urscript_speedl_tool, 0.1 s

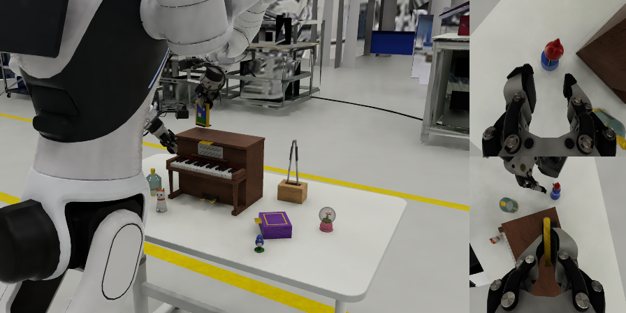R -100 284 1395, -34 86 37, 74 0 67, 8. L -193 463 1488, 63 76 16, 25 0 -97, 39. Camera 565, 0 31 95, 100 0 0

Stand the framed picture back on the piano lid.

speedl(in_tool([-0.017, 0.002, 0.034, 0.00, 0.00, 0.00]), a=5) # right
rq_move(255) # right
speedl(in_tool([0.000, 0.003, 0.143, 0.00, 0.00, 0.00]), a=5) # left
rq_move(172) # left
